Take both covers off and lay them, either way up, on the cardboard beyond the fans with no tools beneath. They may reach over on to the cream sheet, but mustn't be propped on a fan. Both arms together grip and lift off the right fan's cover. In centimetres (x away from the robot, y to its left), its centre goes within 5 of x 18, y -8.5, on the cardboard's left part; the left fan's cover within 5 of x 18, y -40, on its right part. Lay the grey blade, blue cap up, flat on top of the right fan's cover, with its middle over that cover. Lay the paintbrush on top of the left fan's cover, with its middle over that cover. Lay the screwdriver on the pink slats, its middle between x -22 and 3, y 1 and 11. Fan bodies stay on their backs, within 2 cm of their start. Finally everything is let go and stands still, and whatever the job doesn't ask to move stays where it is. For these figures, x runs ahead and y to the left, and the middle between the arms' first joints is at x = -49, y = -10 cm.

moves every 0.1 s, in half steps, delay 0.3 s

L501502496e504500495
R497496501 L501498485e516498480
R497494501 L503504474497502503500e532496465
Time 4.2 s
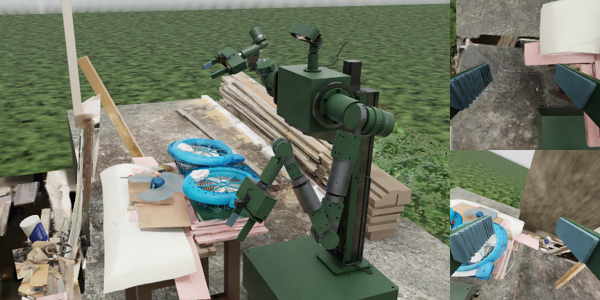C520 R483605795414536465453470583086e539615894 L511686575449584481466501594086e586698588

R500496500 L508508460495504502500e553494449
L514512452495506502500e567488433
L518510445495506502500e582480424
L523510443497506503500e593468415
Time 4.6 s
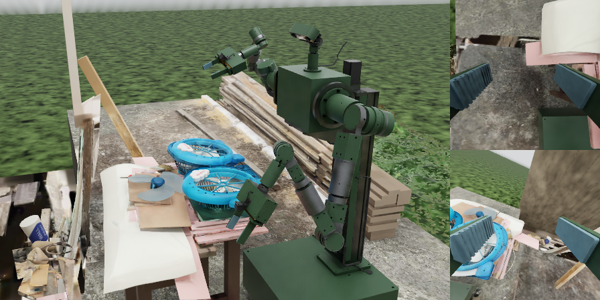C520 R483605795414537465453470583086e539615894 L512688571448583481467501594086e593697582

L526504441497508503500e602456408
L529498445499510504500e608438404
L528490448500510504500e608420404
L527480457500510504500e604402404
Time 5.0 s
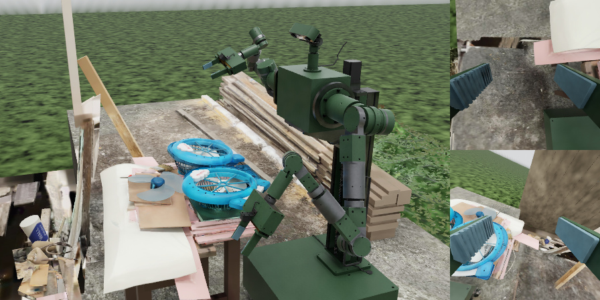C520 R483605795414537465453470583086e539615894 L516691560446582483471501596086e611691566

L524470470503512503500e596384408
L520460482508512503500e583368413
L512450496509512503500e569356423
L505444510509514503500e553348432
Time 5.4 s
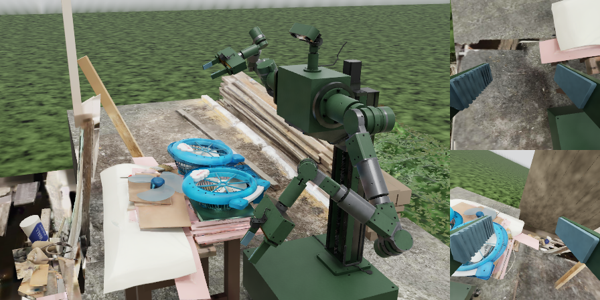C520 R483605795414536465453470583086e539615894 L522688552442581490478496597086e632672547

L498440527511514504500e536340443
L489438541514512503500e517338453
L482438555515514501500e494342464
L478440566516514502500e480350473
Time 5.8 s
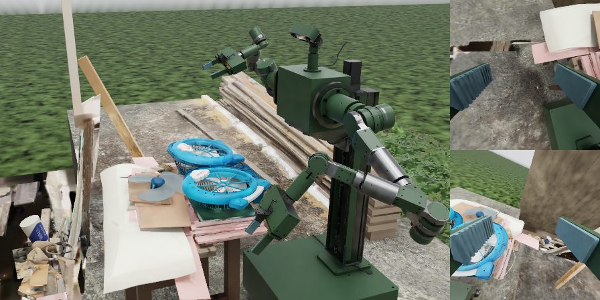C520 R483605795414536465453470583086e539615894 L523677554439579503486486598086e643643533

L473446573516512502500e468360484
L473456579515510499500e456372492
L474466582516510497500e448386498
L474464576515508499500e450404503
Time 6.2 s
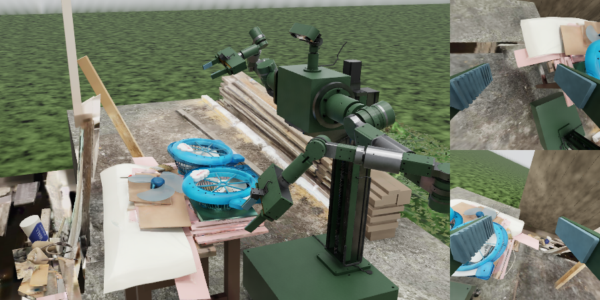C520 R483605795414536465453470583086e539615894 L518664566438577518493472596086e641613527

L478472571513508499500e453422506
L483480558509506499500e459438508
L488486543507504498500e467456507
L494492528e479474505
